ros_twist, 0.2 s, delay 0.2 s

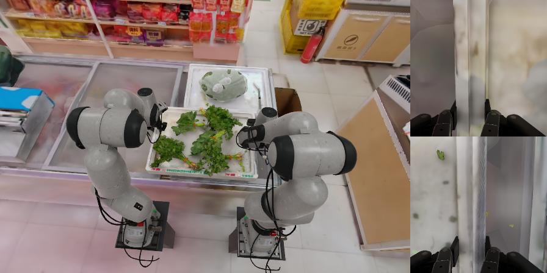R 391 -278 111, 0 0 -100, -1 -100 0, 37. L 467 293 107, 0 1 -100, -1 -100 -1, 37. Camera -200 -21 1226, 50 2 -86, 7 -100 2

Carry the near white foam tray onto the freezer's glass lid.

right_twist: {linear: {x: 0.027, y: 0.262, z: 0.000}, angular: {x: 0.00, y: 0.00, z: 0.00}}
right_gripper: {position: 0.000}
left_twist: {linear: {x: 0.032, y: 0.260, z: 0.003}, angular: {x: -0.01, y: -0.01, z: -0.04}}
left_gripper: {position: 0.000}
